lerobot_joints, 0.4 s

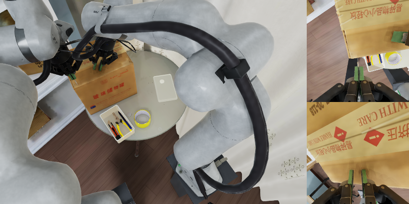R joints 1 -3 10 -126 35 124 14, 514 -31 291, 1 48 -88, -36 -82 -45, 19. L joints -14 -11 -3 -123 -2 112 -5, 474 76 345, 0 -3 -100, -15 -99 3, 4. Camera -84 33 988, 41 -24 -88, -50 -87 0
{"right_j1.pos": 1.2, "right_j2.pos": -3.0, "right_j3.pos": 9.8, "right_j4.pos": -125.8, "right_j5.pos": 35.2, "right_j6.pos": 123.8, "right_j7.pos": 14.2, "right_grip.pos": 21, "left_j1.pos": -13.6, "left_j2.pos": -10.9, "left_j3.pos": -3.2, "left_j4.pos": -122.6, "left_j5.pos": -2.1, "left_j6.pos": 112.4, "left_j7.pos": -5.4, "left_grip.pos": 4}

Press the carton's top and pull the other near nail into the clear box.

{"right_j1.pos": -0.7, "right_j2.pos": -7.9, "right_j3.pos": 8.3, "right_j4.pos": -125.7, "right_j5.pos": 30.1, "right_j6.pos": 118.3, "right_j7.pos": 8.7, "right_grip.pos": 21, "left_j1.pos": -18.8, "left_j2.pos": -20.2, "left_j3.pos": -2.9, "left_j4.pos": -133.8, "left_j5.pos": -8.3, "left_j6.pos": 113.3, "left_j7.pos": 13.3, "left_grip.pos": 0}
